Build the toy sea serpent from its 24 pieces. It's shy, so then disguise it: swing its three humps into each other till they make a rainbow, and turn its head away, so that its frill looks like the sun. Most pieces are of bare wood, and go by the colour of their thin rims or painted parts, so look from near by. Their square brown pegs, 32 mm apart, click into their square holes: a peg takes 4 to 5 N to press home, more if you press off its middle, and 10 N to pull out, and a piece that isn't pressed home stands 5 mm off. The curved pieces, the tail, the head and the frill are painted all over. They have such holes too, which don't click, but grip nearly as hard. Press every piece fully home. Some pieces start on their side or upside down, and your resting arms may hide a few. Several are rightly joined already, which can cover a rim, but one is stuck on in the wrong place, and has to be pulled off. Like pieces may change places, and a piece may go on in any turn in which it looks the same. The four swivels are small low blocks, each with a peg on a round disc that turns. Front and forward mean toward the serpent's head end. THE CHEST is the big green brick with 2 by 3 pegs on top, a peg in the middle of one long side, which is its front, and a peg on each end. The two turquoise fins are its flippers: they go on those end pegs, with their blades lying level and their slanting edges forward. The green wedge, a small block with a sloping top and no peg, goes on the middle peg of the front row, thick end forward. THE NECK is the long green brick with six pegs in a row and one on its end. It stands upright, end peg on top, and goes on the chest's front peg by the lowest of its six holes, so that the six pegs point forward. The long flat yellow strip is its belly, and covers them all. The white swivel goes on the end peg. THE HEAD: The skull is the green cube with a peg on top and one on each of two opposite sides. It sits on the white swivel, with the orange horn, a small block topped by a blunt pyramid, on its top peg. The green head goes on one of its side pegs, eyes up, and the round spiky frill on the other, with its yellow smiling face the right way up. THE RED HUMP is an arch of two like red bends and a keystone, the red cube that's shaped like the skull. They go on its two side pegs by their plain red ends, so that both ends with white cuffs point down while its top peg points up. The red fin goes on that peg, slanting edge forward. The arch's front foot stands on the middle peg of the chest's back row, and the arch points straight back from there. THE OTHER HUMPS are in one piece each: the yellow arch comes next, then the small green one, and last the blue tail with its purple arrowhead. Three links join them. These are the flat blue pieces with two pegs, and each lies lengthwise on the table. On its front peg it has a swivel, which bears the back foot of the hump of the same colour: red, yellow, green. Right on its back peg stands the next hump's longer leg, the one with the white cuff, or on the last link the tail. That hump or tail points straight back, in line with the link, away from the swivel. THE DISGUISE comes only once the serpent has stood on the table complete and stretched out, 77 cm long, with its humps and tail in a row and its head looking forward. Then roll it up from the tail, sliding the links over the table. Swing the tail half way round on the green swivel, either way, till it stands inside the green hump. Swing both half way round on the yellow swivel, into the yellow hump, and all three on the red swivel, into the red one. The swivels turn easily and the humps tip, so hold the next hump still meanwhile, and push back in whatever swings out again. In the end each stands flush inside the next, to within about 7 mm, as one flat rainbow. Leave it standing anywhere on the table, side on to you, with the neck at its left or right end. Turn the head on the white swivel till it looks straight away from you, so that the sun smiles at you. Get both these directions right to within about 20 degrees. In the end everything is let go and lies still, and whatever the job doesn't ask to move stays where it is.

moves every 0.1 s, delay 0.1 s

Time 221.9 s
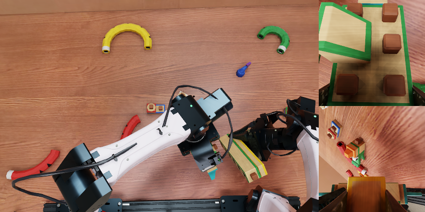C571 R549700291428568514542558430031 L526700289522597495411518458064

R493503498498500502490
R492504496498499502490
R493504496498499502490
R496504495
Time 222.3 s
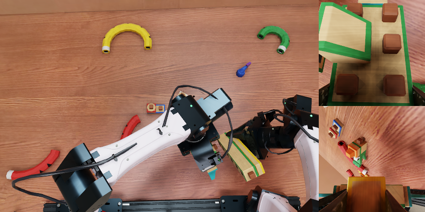C571 R547700292428568513542559431031 L526700289522597495411518458064

R498504496
R498504496
R498504496
R498504496
R498504496
R498504496
R498503496
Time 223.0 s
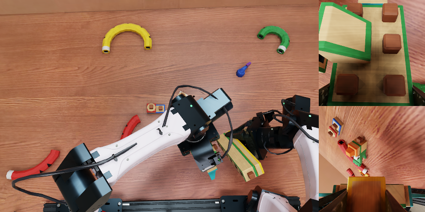C571 R547700292427567513542559431031 L526700289522597495411518458064

R499502498
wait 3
L501500502499500499490
L501499503499500498490
L503499503500499498490
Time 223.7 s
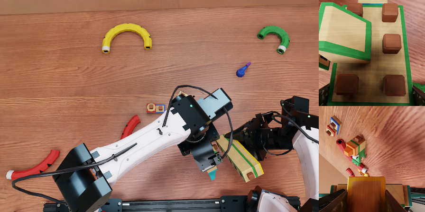C571 R547700291427567512542558430031 L526700289522597495411518458064

L504499503
L505499503501500498490
L506499502502500498490
L506500502
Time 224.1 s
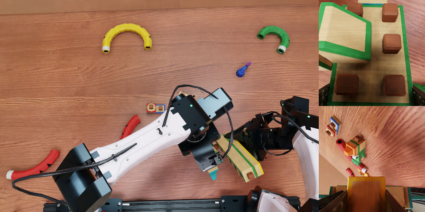C571 R547700291427567512542558430031 L526699289523597495411519458064

L505501503502499498490
L505501503
L504501503
L504501503
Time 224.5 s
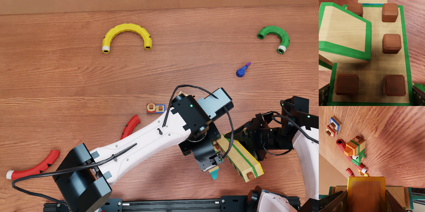C571 R547700291427567512542558430031 L527699289523597495411519459064

L504501503
L504501503
L504501503
L503501502
L503501501
L503501500
L502501501
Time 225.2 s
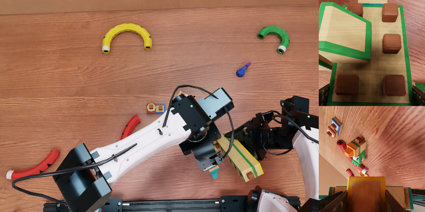C571 R547701292427567513542559431031 L527699290523597496411520459064

L502501501
L502501501
L502501501
L502501501
L502501501
L502501501
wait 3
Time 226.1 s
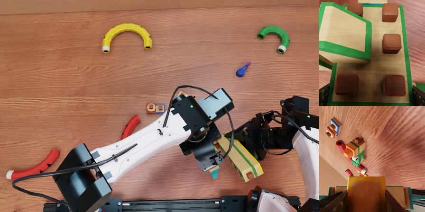C571 R547701292428568513543558431031 L527700290524597496411520459064

hold
L498500500500499501490
L495501500499499502490
L495501500
L495501501
L495502501
L495502501
L495502501
L495502501
L495502501
L496502501
L496502501
L497502500
L496502499
L494503498499500503490
